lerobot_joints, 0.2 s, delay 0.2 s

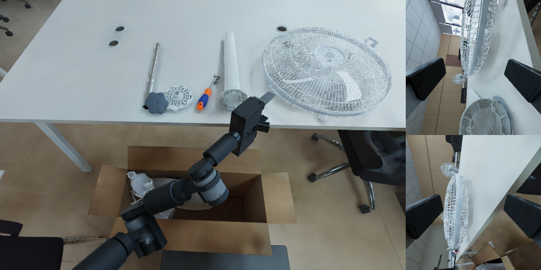R joints 64 22 86 88 50 19 -46, 543 -600 817, 92 23 -32, -25 -29 -92, 86. L joints -135 -112 149 -85 12 52 45, 572 -97 837, 74 -66 -14, -19 -1 -98, 85. Camera 179 80 1331, 51 3 -86, 4 -100 -1
{"right_j1.pos": 64.5, "right_j2.pos": 21.8, "right_j3.pos": 85.9, "right_j4.pos": 87.7, "right_j5.pos": 50.3, "right_j6.pos": 19.4, "right_j7.pos": -46.5, "right_grip.pos": 100, "left_j1.pos": -135.4, "left_j2.pos": -111.7, "left_j3.pos": 148.6, "left_j4.pos": -84.6, "left_j5.pos": 12.2, "left_j6.pos": 52.0, "left_j7.pos": 44.5, "left_grip.pos": 99}

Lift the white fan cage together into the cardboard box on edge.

{"right_j1.pos": 41.9, "right_j2.pos": 28.3, "right_j3.pos": 99.1, "right_j4.pos": 69.2, "right_j5.pos": 47.5, "right_j6.pos": 40.9, "right_j7.pos": -33.3, "right_grip.pos": 100, "left_j1.pos": -135.4, "left_j2.pos": -111.7, "left_j3.pos": 148.6, "left_j4.pos": -84.6, "left_j5.pos": 12.2, "left_j6.pos": 52.0, "left_j7.pos": 44.5, "left_grip.pos": 100}
